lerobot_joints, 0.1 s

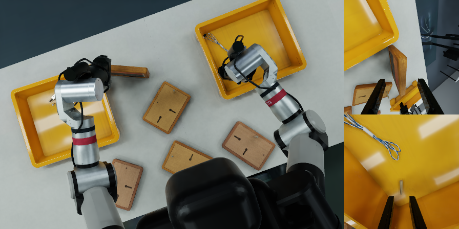R joints -44 -35 13 -78 -37 89 -44, 371 -284 37, -1 0 -100, -50 -87 0, 25. L joints -64 24 -4 -69 34 81 10, 527 141 151, 32 -28 -91, 83 -38 41, 63. Camera 253 -4 1294, 5 -1 -100, -34 -94 -1
{"right_j1.pos": -43.9, "right_j2.pos": -35.3, "right_j3.pos": 13.2, "right_j4.pos": -78.1, "right_j5.pos": -36.5, "right_j6.pos": 88.6, "right_j7.pos": -43.6, "right_grip.pos": 39, "left_j1.pos": -63.6, "left_j2.pos": 24.1, "left_j3.pos": -3.9, "left_j4.pos": -68.7, "left_j5.pos": 33.8, "left_j6.pos": 81.4, "left_j7.pos": 9.8, "left_grip.pos": 99}

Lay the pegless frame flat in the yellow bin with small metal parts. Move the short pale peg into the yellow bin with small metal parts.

{"right_j1.pos": -43.2, "right_j2.pos": -35.2, "right_j3.pos": 13.4, "right_j4.pos": -77.8, "right_j5.pos": -36.5, "right_j6.pos": 87.0, "right_j7.pos": -44.8, "right_grip.pos": 38, "left_j1.pos": -64.3, "left_j2.pos": 23.3, "left_j3.pos": -4.3, "left_j4.pos": -65.8, "left_j5.pos": 33.3, "left_j6.pos": 79.3, "left_j7.pos": 10.5, "left_grip.pos": 99}
